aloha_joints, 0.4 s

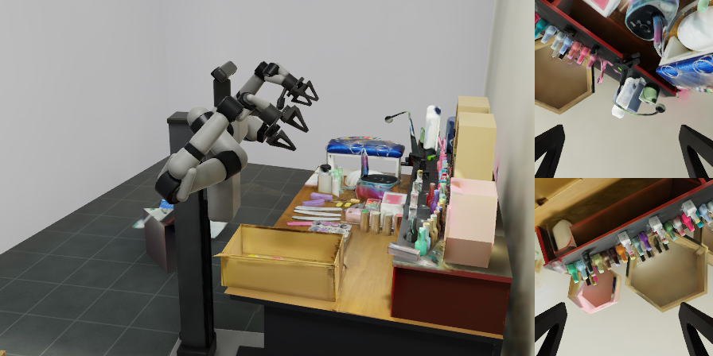R joints 44 71 126 -141 28 -38 -89, 323 -252 404, 78 0 -62, 31 86 40, 89. L joints 43 70 127 -142 28 -36 -89, 322 253 409, 79 2 -61, -33 85 -41, 90. Torso joints 640. Base. Camera 490 -1928 890, -15 93 -34, 99 16 0
[0.744, 1.226, 2.217, -2.476, 0.496, -0.625, -1.557, 0.99, 0.762, 1.238, 2.205, -2.460, 0.495, -0.665, -1.545, 0.99, 0.640, 0.000, 0.000, 0.000]

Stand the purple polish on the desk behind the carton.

[0.744, 1.226, 2.217, -2.476, 0.496, -0.625, -1.557, 0.99, 0.762, 1.238, 2.205, -2.460, 0.495, -0.665, -1.545, 0.99, 0.640, 0.019, 0.006, 0.010]
